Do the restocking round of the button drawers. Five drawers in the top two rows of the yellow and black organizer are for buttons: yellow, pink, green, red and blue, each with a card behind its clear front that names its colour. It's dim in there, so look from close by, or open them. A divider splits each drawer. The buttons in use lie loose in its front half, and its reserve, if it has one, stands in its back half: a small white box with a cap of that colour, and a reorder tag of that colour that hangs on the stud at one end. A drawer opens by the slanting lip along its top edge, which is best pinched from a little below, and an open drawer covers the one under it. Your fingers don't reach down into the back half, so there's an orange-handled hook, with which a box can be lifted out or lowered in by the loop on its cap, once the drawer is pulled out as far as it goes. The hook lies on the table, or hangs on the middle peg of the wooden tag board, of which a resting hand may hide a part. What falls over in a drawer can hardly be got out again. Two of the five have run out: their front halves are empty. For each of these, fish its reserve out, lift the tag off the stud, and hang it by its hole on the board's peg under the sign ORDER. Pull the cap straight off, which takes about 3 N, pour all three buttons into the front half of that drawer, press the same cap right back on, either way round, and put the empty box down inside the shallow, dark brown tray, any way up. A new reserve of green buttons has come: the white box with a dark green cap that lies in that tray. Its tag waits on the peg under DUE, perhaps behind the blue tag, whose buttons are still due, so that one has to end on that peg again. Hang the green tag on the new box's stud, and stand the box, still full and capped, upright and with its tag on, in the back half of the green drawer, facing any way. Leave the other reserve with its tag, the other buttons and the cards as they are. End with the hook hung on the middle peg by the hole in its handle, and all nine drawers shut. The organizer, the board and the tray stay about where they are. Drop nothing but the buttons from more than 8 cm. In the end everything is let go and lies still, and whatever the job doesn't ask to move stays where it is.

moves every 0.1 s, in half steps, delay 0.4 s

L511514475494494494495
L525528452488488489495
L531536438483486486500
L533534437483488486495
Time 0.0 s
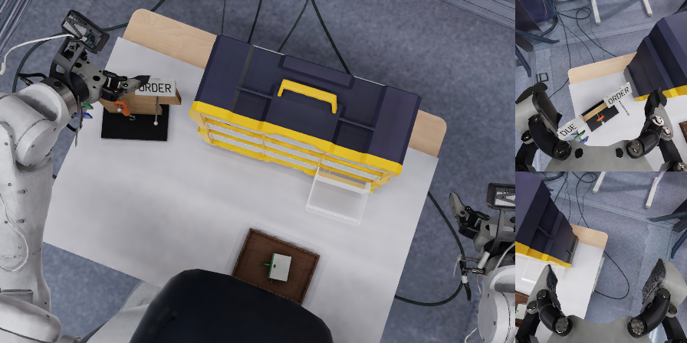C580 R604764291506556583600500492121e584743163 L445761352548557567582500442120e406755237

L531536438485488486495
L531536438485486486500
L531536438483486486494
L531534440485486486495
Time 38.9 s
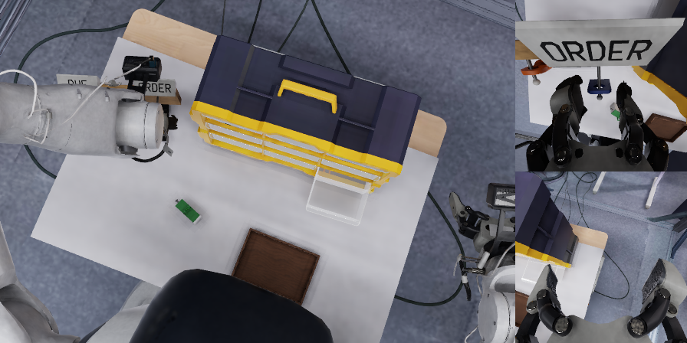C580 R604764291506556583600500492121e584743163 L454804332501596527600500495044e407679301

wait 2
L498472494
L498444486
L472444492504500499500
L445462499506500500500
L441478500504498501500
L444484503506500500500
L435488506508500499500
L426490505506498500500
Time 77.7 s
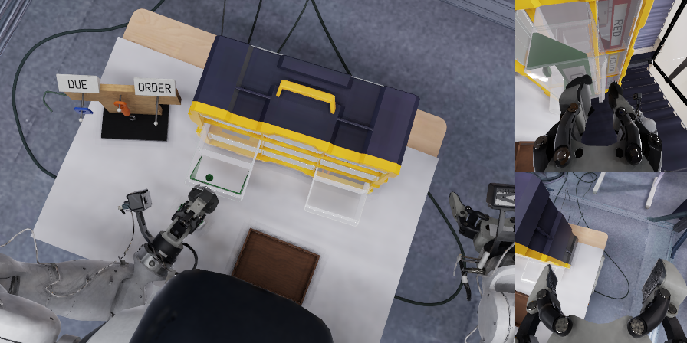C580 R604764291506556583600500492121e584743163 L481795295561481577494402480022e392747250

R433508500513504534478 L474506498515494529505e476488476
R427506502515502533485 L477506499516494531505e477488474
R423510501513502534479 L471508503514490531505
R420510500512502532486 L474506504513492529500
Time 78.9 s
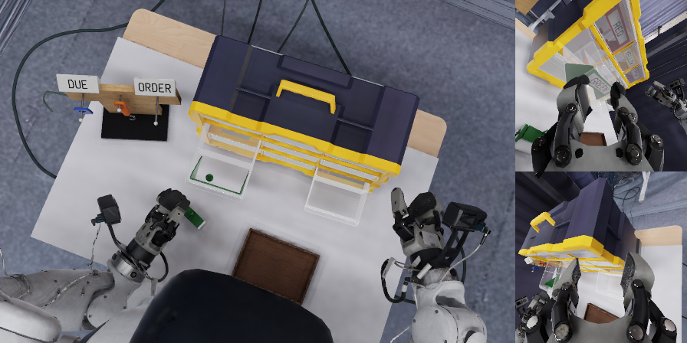C580 R571768292486533593583556493059e558754158 L469797292560489579536415461028e382741244

R434514502510502530488 L460512525515494527500
R448516500505500522493 L468510519510496520500
R454516502505502522500 L467510521510496520505
R442512504510502530500 L455514529513494529505e488490495
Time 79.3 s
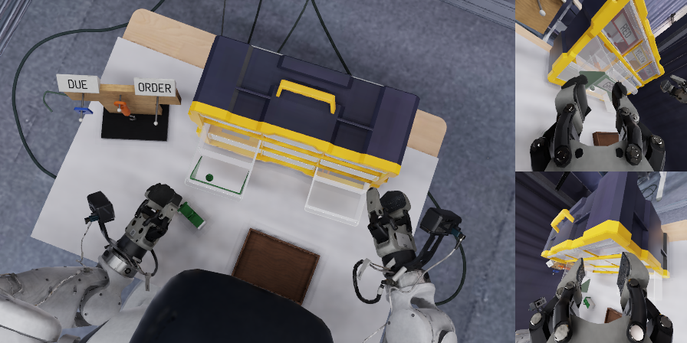C580 R557769293482522596572570498044e548755156 L463799296558493581551426456032e380739243

R432518503512502536500 L443518539517492532500e489488497
R438518503511502534500 L441518540517492532500
R443518506509502535500 L442518542517492532500
R447516506509502535500 L443518545516494531500
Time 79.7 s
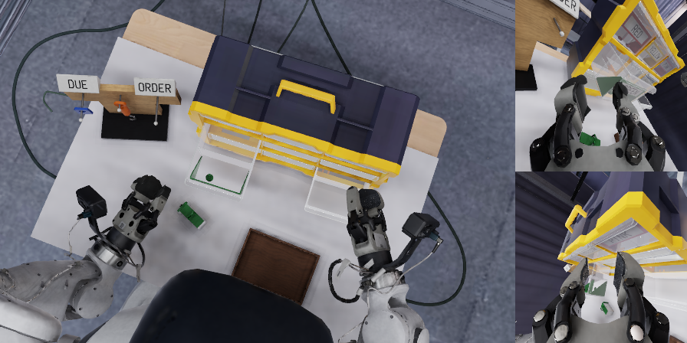C580 R546770294480512597558581502035e540755156 L456801301557495582564440452035e378737244

R465512503505502522500 L464512530510496520500
R470512503506502519500 L462510531510496520500
R461510504510502526500 L453514538514494525500
R466512505505500522500 L458512534510496520500
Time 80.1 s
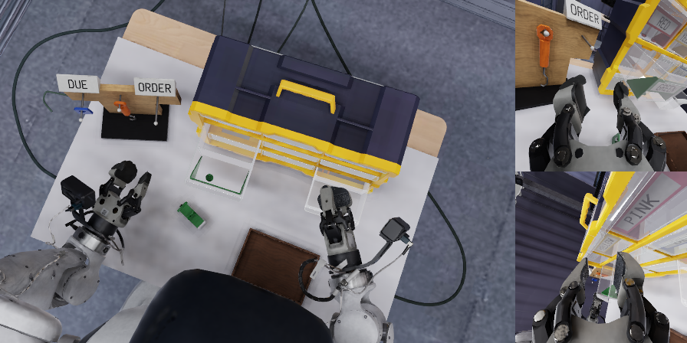C580 R535771295480497598536593510035e532755157 L445805309553498585579463451036e376735245

R468510506505500522500 L462510533510496518500
R468506506509502522500 L461512535511496522500
R464510505507502521500 L461512535510496520500
R480508504504500511500 L479506519506498511500
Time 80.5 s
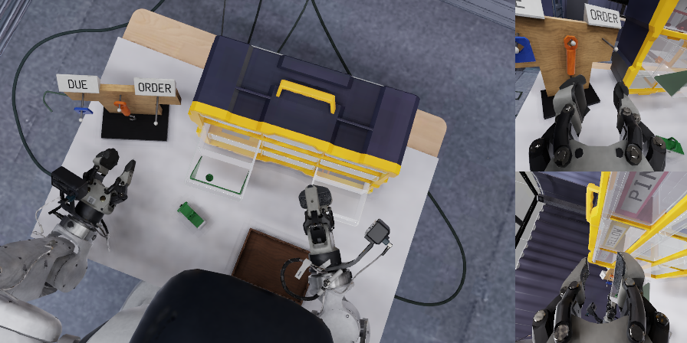C580 R528773295483489598521597515035e526755160 L436807315550499587585480451036e376735247

R492504502 L496504520504498505500
R498502501 L504502526503500503500
L505500528503500503500
L503500522
